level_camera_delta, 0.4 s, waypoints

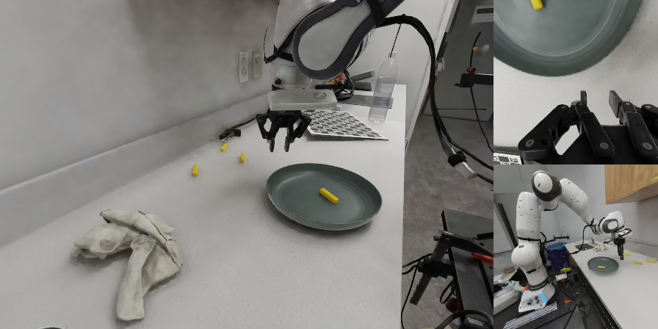R 87 252 596, -4 99 16, -99 -2 -12, 38. Camera 335, 0 45 89, 100 0 0

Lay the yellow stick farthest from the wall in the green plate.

R398515597491516497499
